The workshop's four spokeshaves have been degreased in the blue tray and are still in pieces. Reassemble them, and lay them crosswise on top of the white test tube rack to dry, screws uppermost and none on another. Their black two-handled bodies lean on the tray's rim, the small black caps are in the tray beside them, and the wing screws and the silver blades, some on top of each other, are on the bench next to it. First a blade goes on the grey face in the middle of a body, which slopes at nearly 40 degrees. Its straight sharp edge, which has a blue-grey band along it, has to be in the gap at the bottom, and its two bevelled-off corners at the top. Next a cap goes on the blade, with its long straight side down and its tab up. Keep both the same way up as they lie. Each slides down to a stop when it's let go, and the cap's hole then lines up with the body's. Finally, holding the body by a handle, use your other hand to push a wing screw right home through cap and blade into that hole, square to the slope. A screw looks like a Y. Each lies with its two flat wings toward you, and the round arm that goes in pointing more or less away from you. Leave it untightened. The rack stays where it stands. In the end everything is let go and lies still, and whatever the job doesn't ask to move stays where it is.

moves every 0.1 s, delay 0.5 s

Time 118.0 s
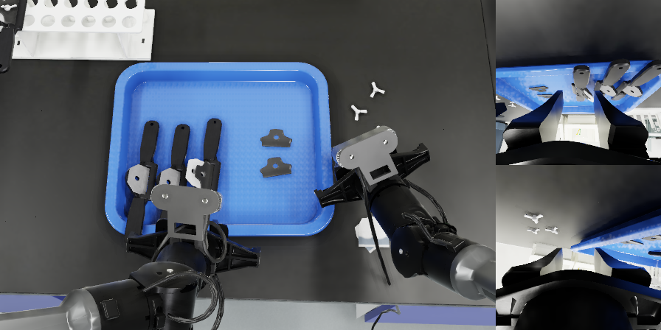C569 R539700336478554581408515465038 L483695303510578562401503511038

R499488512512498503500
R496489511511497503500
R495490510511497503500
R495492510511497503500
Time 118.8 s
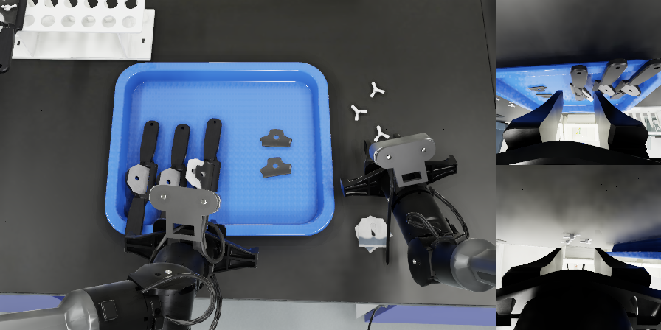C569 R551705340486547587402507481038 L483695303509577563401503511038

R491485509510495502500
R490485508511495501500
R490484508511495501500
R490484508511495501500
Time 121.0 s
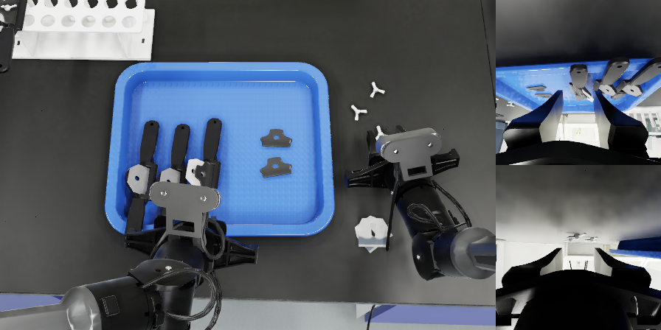C569 R552705344485544589402504481038 L483697305510577563401503512038

R500507500 L501510504
R499507500 L500510504
R499507500 L500509503
R499506500 L500508502
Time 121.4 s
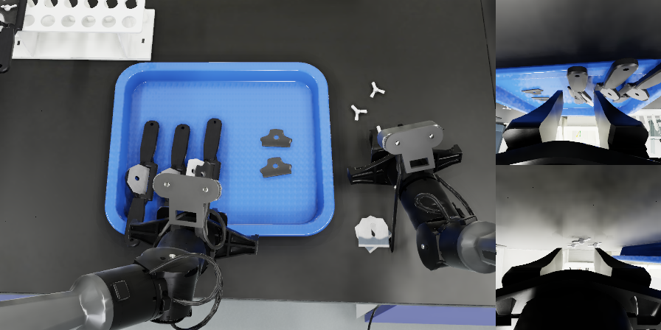C569 R553706344485548586402505480038 L483700308510577563401503512038

R499506501 L499508502
R499507500 L499507502
R499505500 L499506502
R499505499 L499505501
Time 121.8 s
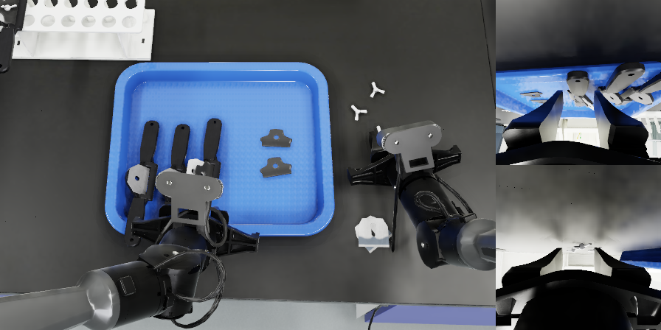C569 R554708344485550585402505480038 L483702310510577563401503513038

R499505498 L499504501
R500505497 L499504501
R499505497 L499504501
R499505497 L499503501
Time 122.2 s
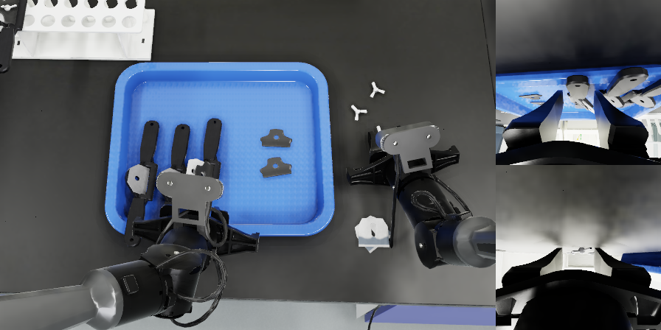C569 R553709345485549586402505480038 L483703310510577563401503513038

R500505497
R500505497
R500504497
R500504498
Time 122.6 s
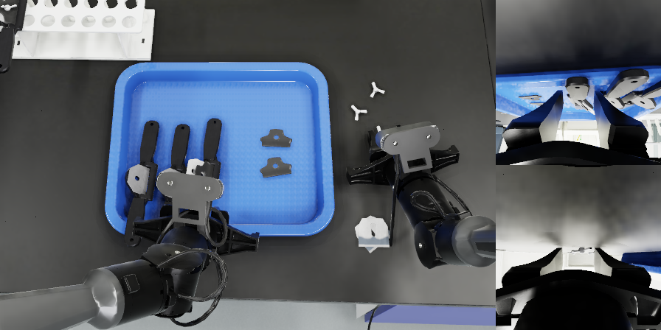C569 R553709345485549586402504480038 L483704310510577563401503513038

R500504498
R500504498
R500504498
R500504498
R500503498
R500503498
R500503498
R500503498
R500503498
R500503498
R500503498
R500503498499500499473 L500500500500500500461
R500503498499500499473 L500500500500500500461
R502502499499500499486 L500500500500500500477
R503502499499501499490 L500500500500500500477
R503502499499501499490 L500500500500500500477
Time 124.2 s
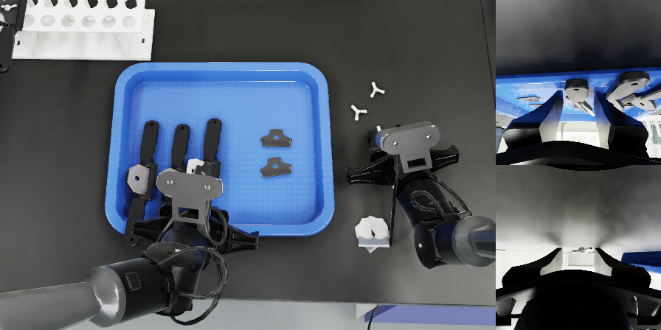C569 R553709345485548586402504480038 L483705310510577563401503512038

R503502499499501499490
R503503499
R503503499
R503502499
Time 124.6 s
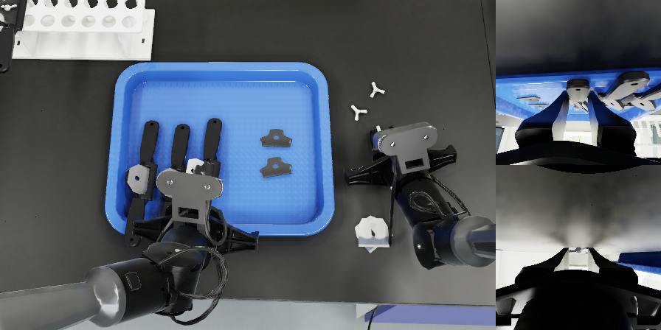C569 R552709345484548586402505479022 L483705310510577563401503512023

R503502499
R503502499
R503502499
R501493499499501501490 L500490500
R500483500 L500481499
R491473500496503508490 L502470505500505500490
R483463504496505515490 L505460512502509498490
R477458509496507521490 L510461521504516497490
R474455513498508524490 L512467526504521496490
R474456514497509524490 L514473528504524495490
R474457513496510524490 L519473528505525493490
R474457512495510524504 L521472526507523492490
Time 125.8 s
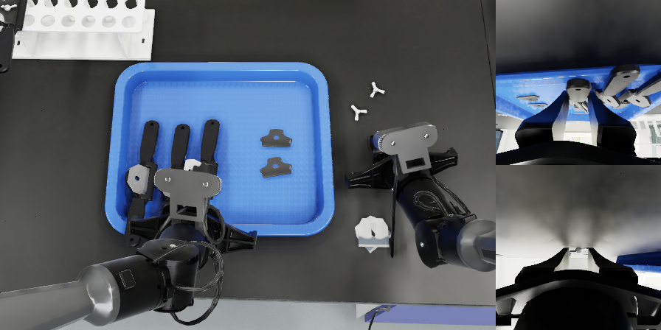C569 R552709342483556582402502479022 L482702310509579560401502513023

R474457511495509524500 L522470526507522491490
R474457511494509524500 L522470525508520490490
R474457511494509524500 L523470525508519490490
R474456510493509523500 L523470526509517490490
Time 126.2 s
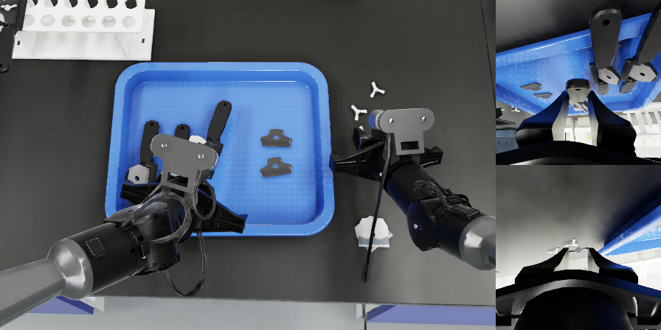C569 R545703342478561576402483486022 L481697317517580557404501528023

R474455510493509523500 L522470528509516489490
R474455509492508523500 L521468531510515489490
R474456508491508522500 L520467533510515489490
R474457507490508521500 L519466535510516490490
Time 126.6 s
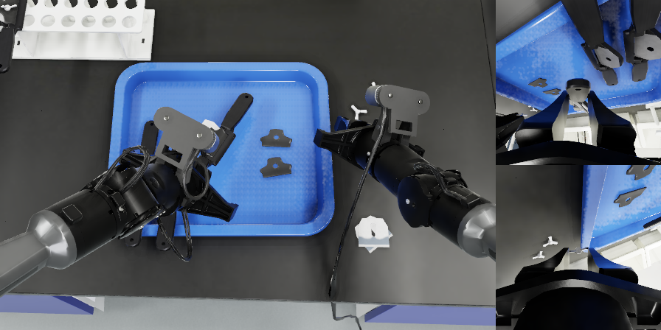C569 R536697344472567569408460501022 L482694323531581549413503550023

R475459507489508521500 L518466536510518490490
R475462507487507520500 L518465538510519490490
R474462506487506519500 L517464538510519489490
R475462506486507519500 L516464536510517490490
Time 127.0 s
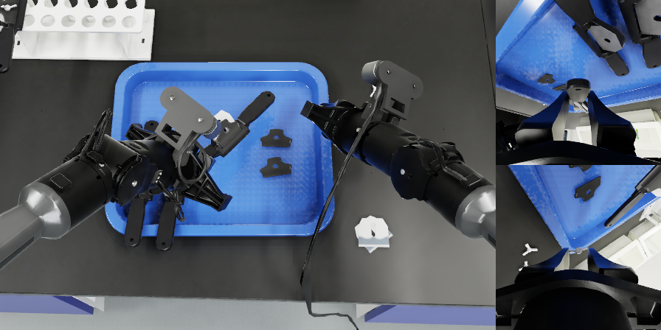C569 R528690345464570561419444516022 L485693328543581541425507565023

R476461506485507519500 L515464532509515490490
R483466505491505515500 L514467524508509491490
R484468504490505514500 L512469516507503491490
R483470505489505514500 L512471511506499491490
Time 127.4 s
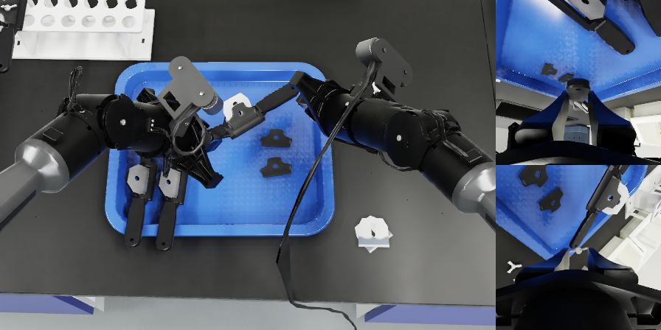C569 R520683345456573552431435532022 L487691336555578529442510581023

R485471505491504513500 L512471510506498491490
R486474504490504513500 L512470510506497491490
R487475505489504512500 L511470510506497491490
R488476505489505512500 L509474509505497492490
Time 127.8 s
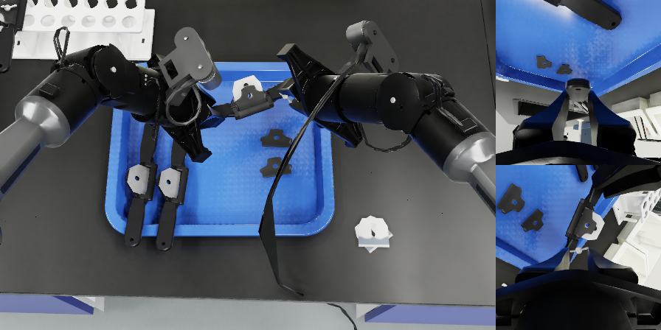C569 R514679346449576541441435548022 L489689343561576520458509590023

R490477504491504511500 L506479507504497494490
R491478503492504510500 L504486505503498496490
R491479503493503510500 L502493502502499498490
R492479502493503509500 L501497501
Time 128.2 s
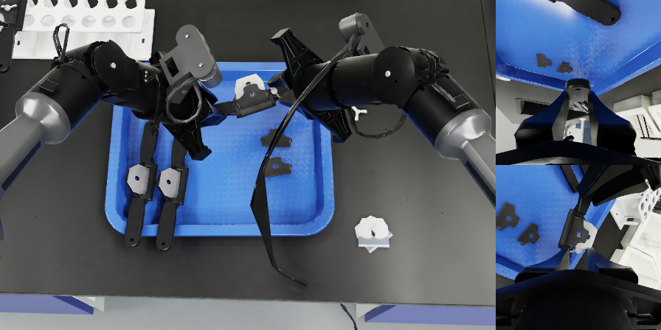C569 R510679348446578532447439559022 L490687343563575520460510591023

R493478500496502508500 L501498500
R494479498498502507500 L502498498
R494479497500501507500 L502498498
R495479497500501507500 L501498498
